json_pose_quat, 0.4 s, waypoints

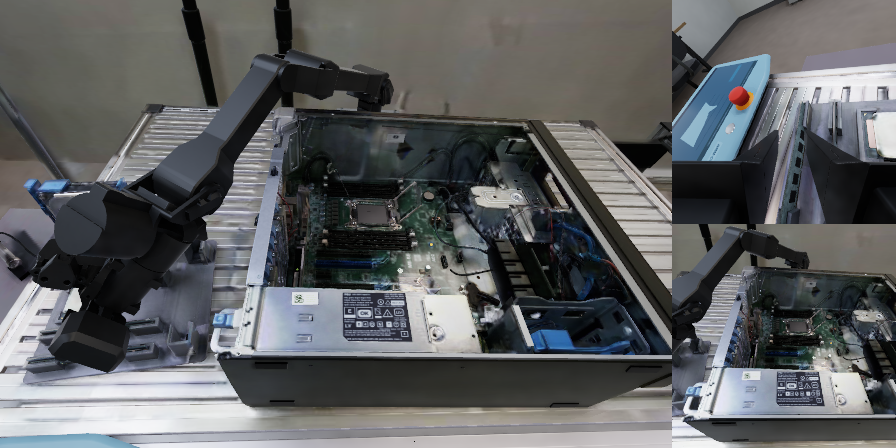R 701 -4 54, 79 -23 -56, -51 -76 -40, 23. Camera 668 330 471, -57 -34 -75, -56 82 6
{"arm": {"position": [0.701, -0.004, 0.054], "rotation": [0.051, -0.816, 0.339, -0.465], "gripper": 0.023}}

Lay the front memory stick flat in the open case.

{"arm": {"position": [0.700, 0.002, 0.054], "rotation": [-0.011, -0.830, 0.285, -0.479], "gripper": 0.021}}
